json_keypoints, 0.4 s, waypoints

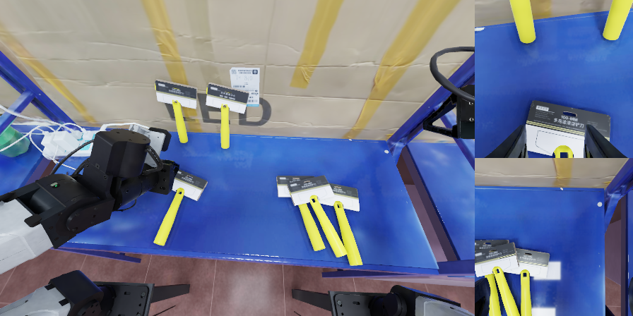R 278 -348 306, 49 1 -87, 1 -100 0, 98. L 290 188 120, 68 -13 -72, -18 -98 1, 41. Camera 55 1 550, 52 3 -85, 3 -100 -1
{"right": {"points": [219.2, -349.3, 410.2, 277.8, -289.3, 306.0, 278.9, -407.5, 305.6]}, "left": {"points": [208.8, 203.3, 206.2, 284.9, 157.6, 119.8, 295.9, 218.0, 119.3]}}

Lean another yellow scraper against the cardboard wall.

{"right": {"points": [219.2, -349.2, 410.2, 277.7, -289.2, 306.0, 278.8, -407.4, 305.5]}, "left": {"points": [164.3, 202.2, 209.7, 200.3, 166.4, 97.5, 211.6, 221.0, 97.6]}}
